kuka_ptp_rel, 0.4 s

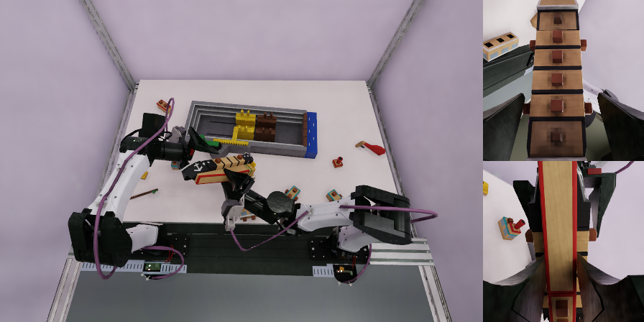R joints 76 85 29 64 15 -56, 168 78 218, 48 87 13, 46 -38 80, 31. L joints -6 69 56 -48 54 -55, 217 126 219, 20 -83 -53, 45 -40 80, 85. Camera -168 6 935, 48 2 -88, 2 -100 -2

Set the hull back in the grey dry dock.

R: GRIP(0.0)
L: PTP_REL {A1 -0.03, A2 0.33, A3 0.35, A4 -0.39, A5 -0.16, A6 0.37}
L: GRIP(85.3)
